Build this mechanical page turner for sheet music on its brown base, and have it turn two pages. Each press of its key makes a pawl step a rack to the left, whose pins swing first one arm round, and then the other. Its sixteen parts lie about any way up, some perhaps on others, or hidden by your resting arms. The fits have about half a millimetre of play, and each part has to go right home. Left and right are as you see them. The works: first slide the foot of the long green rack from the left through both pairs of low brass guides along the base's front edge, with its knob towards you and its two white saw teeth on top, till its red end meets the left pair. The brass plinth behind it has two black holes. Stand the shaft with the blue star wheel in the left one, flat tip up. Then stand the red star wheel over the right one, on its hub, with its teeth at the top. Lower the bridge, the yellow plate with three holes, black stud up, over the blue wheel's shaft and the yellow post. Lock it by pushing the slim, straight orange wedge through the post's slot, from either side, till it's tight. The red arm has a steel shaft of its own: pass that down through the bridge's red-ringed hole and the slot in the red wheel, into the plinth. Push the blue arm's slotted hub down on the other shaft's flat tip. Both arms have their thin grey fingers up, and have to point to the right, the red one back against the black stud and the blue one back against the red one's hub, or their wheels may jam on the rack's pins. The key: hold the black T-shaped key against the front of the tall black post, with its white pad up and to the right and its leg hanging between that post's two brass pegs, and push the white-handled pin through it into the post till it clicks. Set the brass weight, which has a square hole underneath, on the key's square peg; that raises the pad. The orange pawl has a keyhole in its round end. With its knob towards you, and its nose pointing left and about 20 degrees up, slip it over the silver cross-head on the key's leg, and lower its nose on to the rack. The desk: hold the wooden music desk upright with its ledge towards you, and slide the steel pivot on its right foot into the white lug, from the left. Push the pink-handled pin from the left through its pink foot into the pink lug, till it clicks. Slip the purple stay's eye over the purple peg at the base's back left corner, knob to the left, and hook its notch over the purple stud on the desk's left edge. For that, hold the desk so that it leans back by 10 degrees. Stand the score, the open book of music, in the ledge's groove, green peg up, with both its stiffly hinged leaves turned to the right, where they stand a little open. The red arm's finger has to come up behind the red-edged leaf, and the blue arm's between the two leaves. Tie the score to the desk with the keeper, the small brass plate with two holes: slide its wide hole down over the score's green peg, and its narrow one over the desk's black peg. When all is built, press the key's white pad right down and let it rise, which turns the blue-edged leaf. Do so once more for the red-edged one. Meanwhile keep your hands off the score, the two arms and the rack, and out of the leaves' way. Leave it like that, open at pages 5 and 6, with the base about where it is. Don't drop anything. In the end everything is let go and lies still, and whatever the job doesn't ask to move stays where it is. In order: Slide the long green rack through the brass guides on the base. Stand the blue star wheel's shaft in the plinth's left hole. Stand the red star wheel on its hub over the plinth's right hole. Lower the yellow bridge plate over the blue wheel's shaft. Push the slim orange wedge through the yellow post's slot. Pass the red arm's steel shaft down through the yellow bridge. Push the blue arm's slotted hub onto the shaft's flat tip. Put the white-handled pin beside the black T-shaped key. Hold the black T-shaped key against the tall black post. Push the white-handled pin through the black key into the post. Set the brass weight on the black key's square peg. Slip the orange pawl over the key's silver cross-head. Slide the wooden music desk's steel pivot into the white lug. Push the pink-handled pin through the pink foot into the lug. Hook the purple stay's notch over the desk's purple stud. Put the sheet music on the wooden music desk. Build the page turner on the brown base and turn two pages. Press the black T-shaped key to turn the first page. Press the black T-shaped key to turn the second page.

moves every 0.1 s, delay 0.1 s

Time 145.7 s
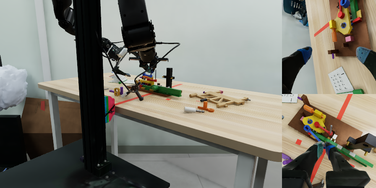C515 R512534476519571568596500472003e499496385 L497535507582557491445573460094e420475480

R498501511500504500498
R499501509500504500498
R499501508500505500498
R499501508500505500498
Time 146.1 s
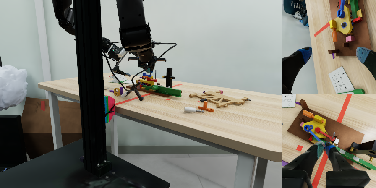C515 R512535479523571567595500468003e498496390 L497534507582557491445573460094e421475480

R499501508500504500498e506498510
R499502508500504500498e508498510
R500501508500504499498
R501502503
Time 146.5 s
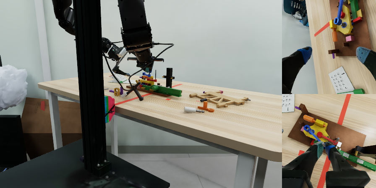C515 R512536482528571565592500461003e498496393 L497534507582557491445573461094e421475480

R498499502
hold
hold
R498502500500503500498
R497504499500506499498
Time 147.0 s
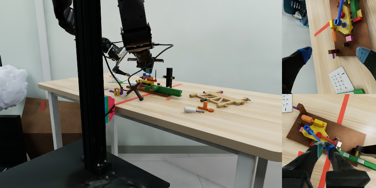C515 R512536483529571564591500459003e497496395 L497534507582557491445573461094e421475480

R493506499500506500498
R494505498499503501498
R497503498
hold
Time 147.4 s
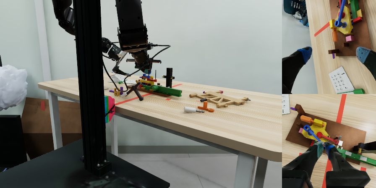C515 R510537483532571563589499455003e495496395 L497534507582557491445573461094e421475480

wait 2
R500502499
R500504498500502500498
R499506498
R498506499
R499507500
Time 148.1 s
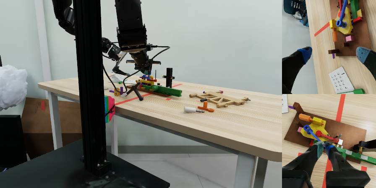C515 R510538482534571562589499453003e495496395 L497534507582557491445573461094e421475480

R499507500
R500508500
R500508500e505499501
R500505500e505499501
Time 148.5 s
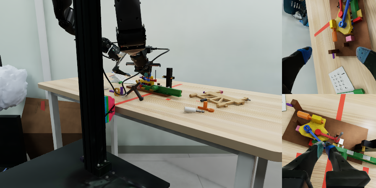C515 R510541483534570562588499453003e494496396 L497534507582557491445573461094e421475480

R500503499
R500500500500500500498
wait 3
R502500500500495500498
R505500500500491501498
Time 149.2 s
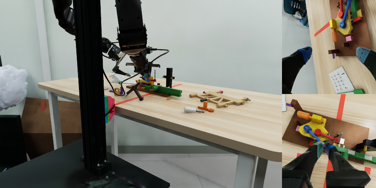C515 R510541483534570563588499453004e496496396 L497534507582557491445573461094e421475480

R506500500499492501498
R506500501499492500498
R506501502500490500498
R504501501500493500498
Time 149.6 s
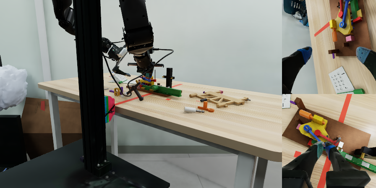C515 R512541483525570566594500465004e500495395 L497534507582557491445573461094e421475480

Re508498500
Re506498500
hold
hold
